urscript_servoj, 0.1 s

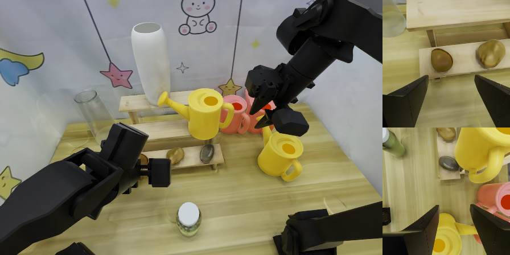R joints -1 86 86 -87 -19 -88, 259 -179 215, 5 33 -94, 100 -5 4, 41. L joints -37 52 33 -39 -16 -25, 215 128 108, 58 -8 -81, -12 -99 1, 64. Camera -12 13 532, 63 -7 -77, -12 -99 -1
servoj([-0.0195, 1.5005, 1.5069, -1.5260, -0.3381, -1.5410]) # right
rq_move(133) # right
servoj([-0.6481, 0.9155, 0.5798, -0.6760, -0.2867, -0.4439]) # left
rq_move(64) # left

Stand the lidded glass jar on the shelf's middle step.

rq_move(130) # right
servoj([-0.8566, 0.7015, 0.5804, -0.8692, -0.2404, -0.3702]) # left
rq_move(42) # left
